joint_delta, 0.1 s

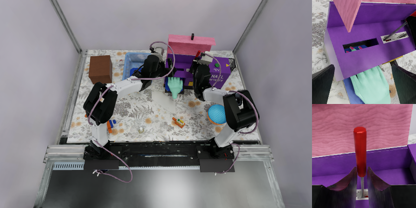R joints 19 97 47 49 24 9, 481 -209 209, 100 -10 1, -9 -98 -16, 14. L joints -38 108 76 14 0 -27, 439 -52 187, 76 -58 -31, -43 -79 43, 92. Camera -193 41 940, 47 -2 -88, -1 -100 2

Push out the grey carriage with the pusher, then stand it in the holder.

R502502502487502410486 L500500500500500500501
